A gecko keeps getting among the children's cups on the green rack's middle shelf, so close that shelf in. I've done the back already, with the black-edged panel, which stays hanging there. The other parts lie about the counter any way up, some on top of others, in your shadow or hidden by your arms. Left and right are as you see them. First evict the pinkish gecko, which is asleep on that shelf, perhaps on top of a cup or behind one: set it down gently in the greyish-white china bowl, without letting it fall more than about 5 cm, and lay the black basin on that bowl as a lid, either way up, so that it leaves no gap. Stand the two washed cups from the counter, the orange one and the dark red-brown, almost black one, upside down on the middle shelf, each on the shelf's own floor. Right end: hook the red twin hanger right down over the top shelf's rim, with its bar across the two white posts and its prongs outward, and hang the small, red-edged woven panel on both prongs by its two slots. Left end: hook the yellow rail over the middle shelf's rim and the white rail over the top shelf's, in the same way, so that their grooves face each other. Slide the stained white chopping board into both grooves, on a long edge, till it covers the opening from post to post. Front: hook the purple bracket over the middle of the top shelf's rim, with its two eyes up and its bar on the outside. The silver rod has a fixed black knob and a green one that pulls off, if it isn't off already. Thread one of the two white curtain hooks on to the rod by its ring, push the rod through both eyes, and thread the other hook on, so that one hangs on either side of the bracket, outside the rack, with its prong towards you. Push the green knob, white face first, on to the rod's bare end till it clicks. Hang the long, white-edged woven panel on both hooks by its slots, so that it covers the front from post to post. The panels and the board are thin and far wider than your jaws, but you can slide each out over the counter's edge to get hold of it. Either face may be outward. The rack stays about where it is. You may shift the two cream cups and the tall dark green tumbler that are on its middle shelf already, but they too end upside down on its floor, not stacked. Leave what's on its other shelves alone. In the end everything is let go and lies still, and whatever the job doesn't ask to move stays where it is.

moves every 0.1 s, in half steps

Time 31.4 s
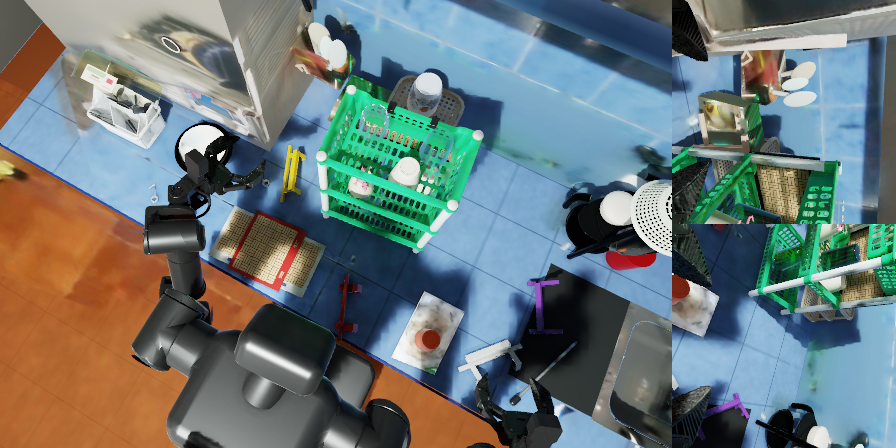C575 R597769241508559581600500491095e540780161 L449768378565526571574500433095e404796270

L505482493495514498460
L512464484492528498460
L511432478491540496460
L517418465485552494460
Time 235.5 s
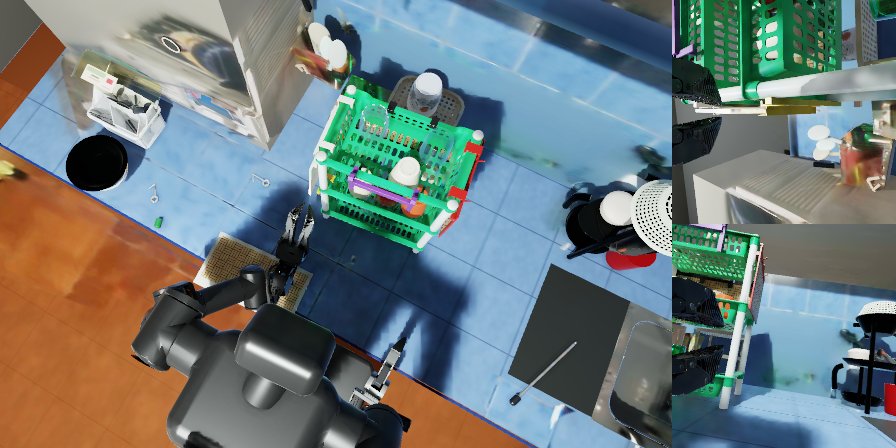C575 R548819259547483587521597507020e511768145 L479793344529443577407500536014e396794269

R531468552500480479500e508512510
R536468553495478475500e509512509
R536474553490476469500e510512510
R541490546481476465500e512514509
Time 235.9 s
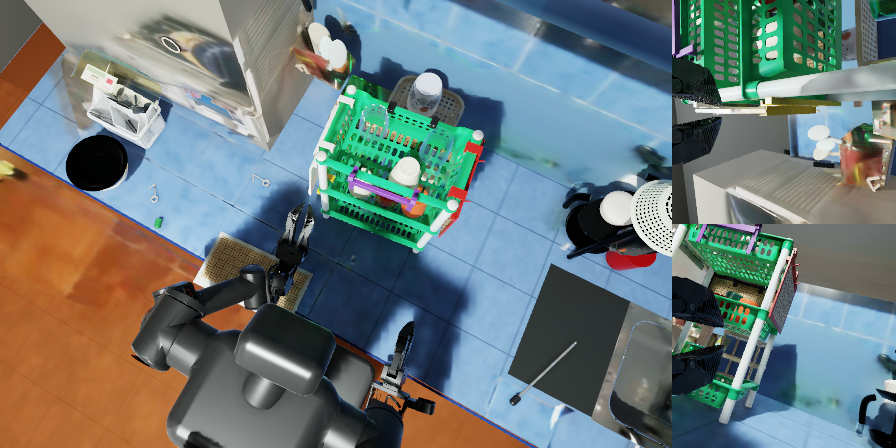C575 R553815269526483595538592506020e513770147 L479793344529443577407500536014e396794269

R550508536472476463500e512512509
R563528520463480461500e512512509
R586548498454486459500e512512509
R605564471447492458500e512510509
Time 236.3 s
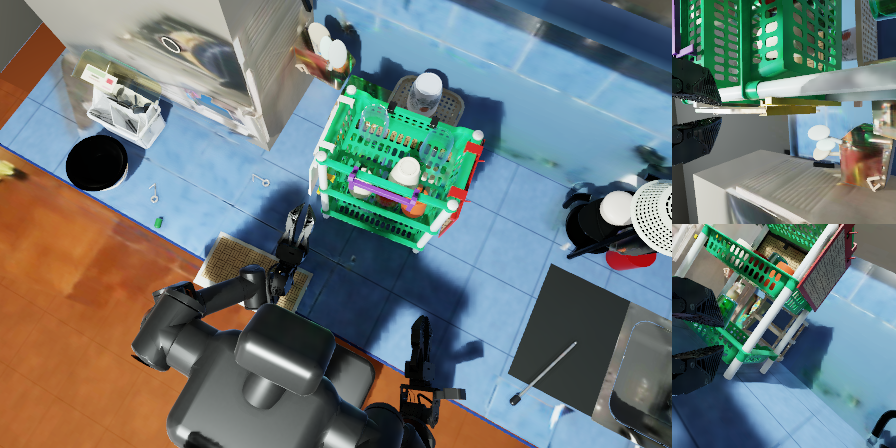C575 R562823272510505599559580490020e515772148 L479793344529443577407500536014e396794269

R630572442441502459500e511508508
R649570413438510461500e508508507
R660562384437516464500e508508507
R665546361440522467500e507506505
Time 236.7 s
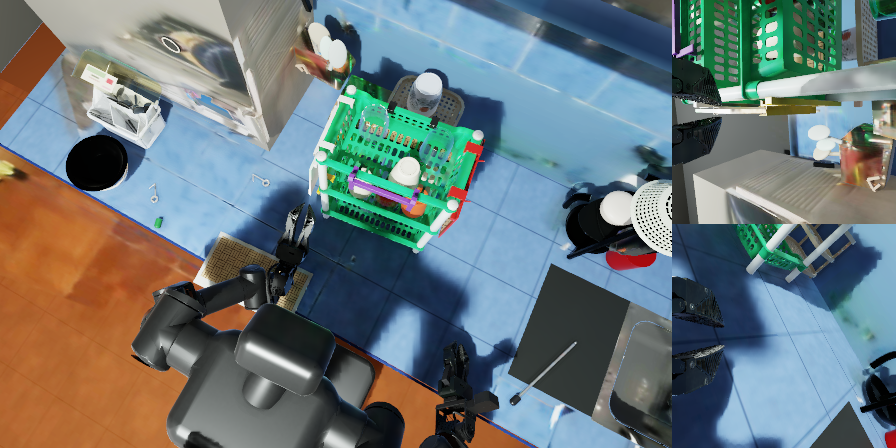C575 R589841255520546586576549456020e517773149 L479793344529443577407500536014e396794269

R659528346445526471500e507506505
R643510341448528476500e505504504
R622494348457528480500e505504504
R594484368466526484500e502504504
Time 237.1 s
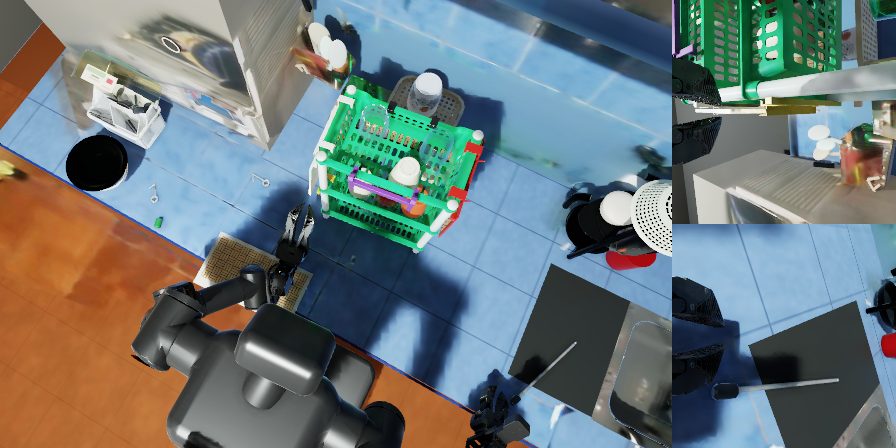C575 R620846218546571554569510428020e518774149 L479793344529443577407500536014e396794269

R565486398475520488500e499502503
R537486443486512492500e499502503
R515492478496506497500e499502503
R504496498
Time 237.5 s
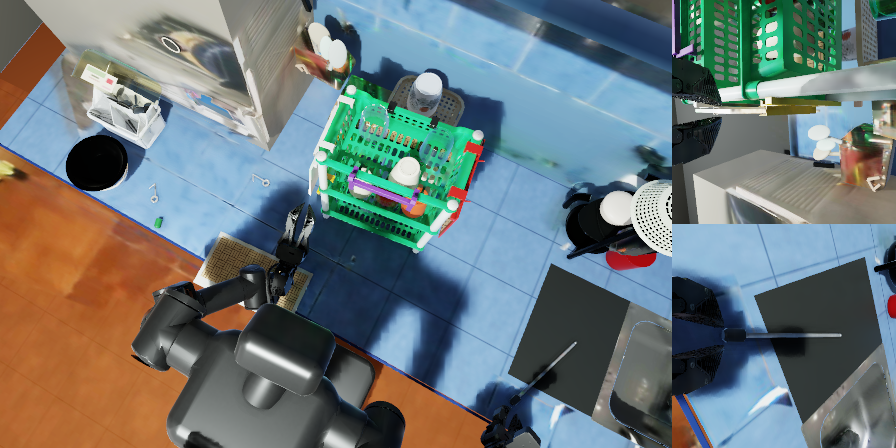C575 R627844207553573543563500423020e518774150 L479793344529443577407500536014e396794269

hold
hold
hold
R509518509500500500514
R518536515502500499514
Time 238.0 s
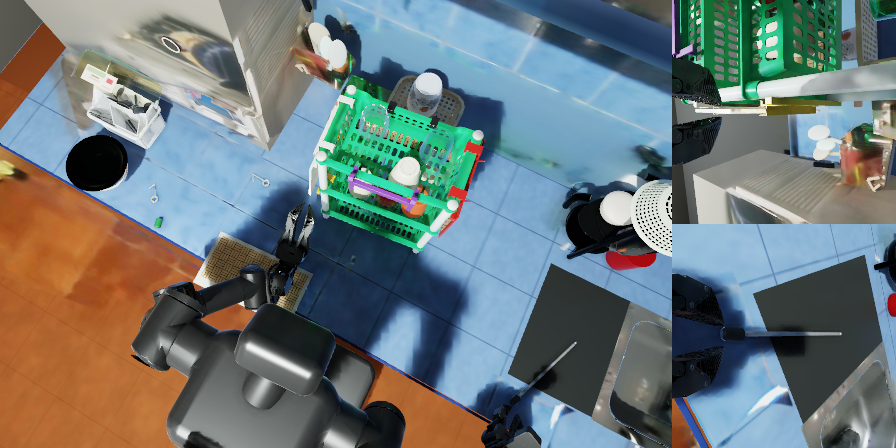C575 R629847208553573543563500422027e519775150 L479793344529443577407500536014e396794269

R520544523502498499510
R519542522e533504507
R520534523e536500503
R520530519
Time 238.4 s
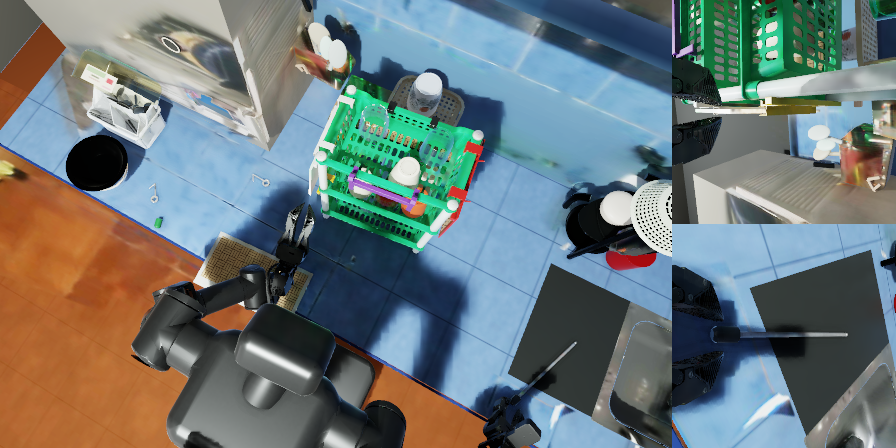C575 R632854211553572544563501422033e524776152 L479793344529443577407500536014e396794269

R513522516
R511512512
R509510509
R509508509e517494498
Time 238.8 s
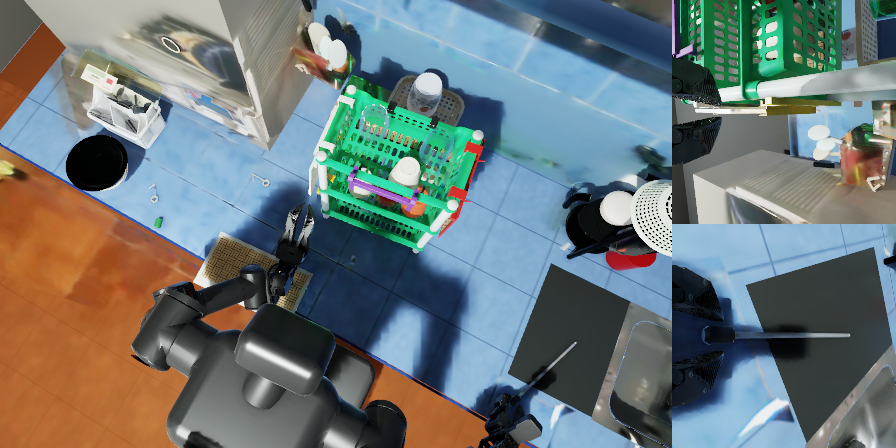C575 R635857213553572544563501422033e527778154 L479793344529443577407500536014e396794269

R503506505e512492493
hold
R498504496
hold
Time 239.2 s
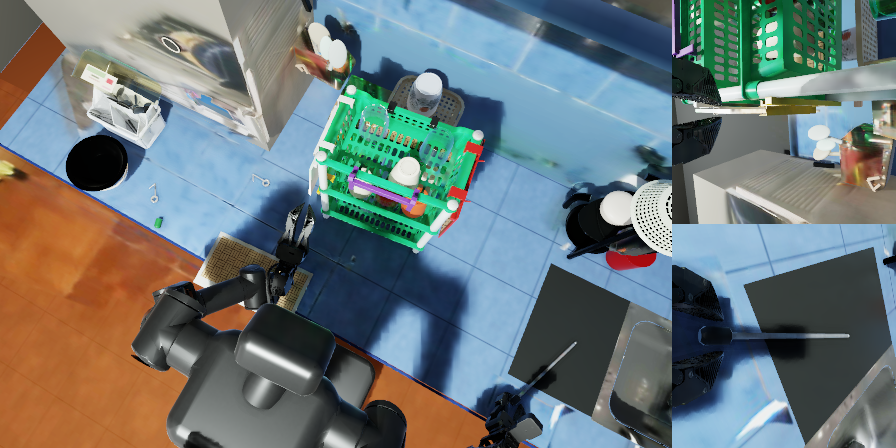C575 R635857214553572544563501423033e529777154 L479793344529443577407500536014e396794269

R499502498500500500466
R497502499500500500466
R497502499500500500476
R499502498500500500481
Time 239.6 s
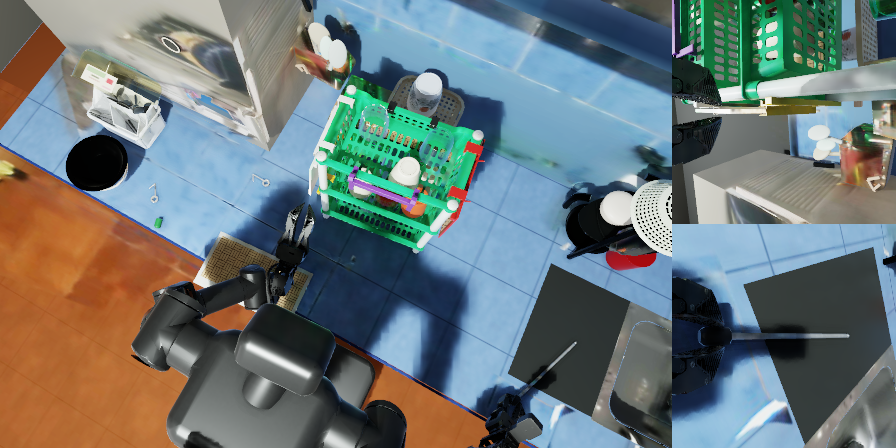C575 R635857214553572544563501423020e529777153 L479793344529443577407500535014e396794269

R499488498500500500481
R500474500500500500480
R502450499
R504434500e504474475
